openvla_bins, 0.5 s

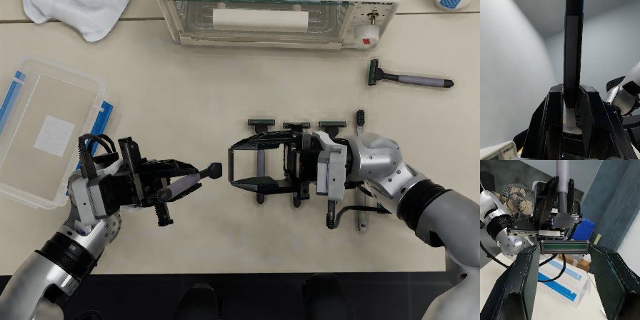R 1 6 671, -96 7 -28, 0 -97 -25, 38. L -52 20 622, 76 -8 -64, 22 96 15, 11. Camera 842, -4 -17 -99

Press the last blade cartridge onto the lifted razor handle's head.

127 131 123 130 126 122 0 128 128 128 128 128 128 0
